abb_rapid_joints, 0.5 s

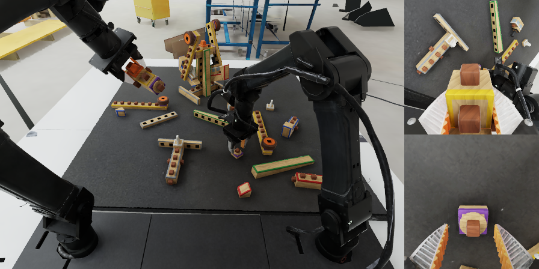R joints 31 120 80 -52 0 -12, 333 -112 42, -2 0 -100, 61 -79 -1, 47. L joints -11 75 87 -72 15 -64, 283 174 326, 40 -37 -84, 61 -58 55, 31. Camera -218 11 557, 77 0 -64, 1 -100 1
T_ROB_R: MoveAbsJ [31.2,119.9,79.7,-51.8,0.1,-11.5], vmax, fine, tool0;
T_ROB_R: g_MoveTo 46.6;
T_ROB_L: MoveAbsJ [-11.4,75.1,87.3,-71.8,15.5,-63.6], vmax, fine, tool0;
T_ROB_L: g_MoveTo 31.2;

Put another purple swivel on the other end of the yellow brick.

T_ROB_R: MoveAbsJ [31.1,121.5,77.8,-47.7,0.2,-11.3], vmax, fine, tool0;
T_ROB_R: g_MoveTo 45.4;
T_ROB_L: g_MoveTo 19.2;
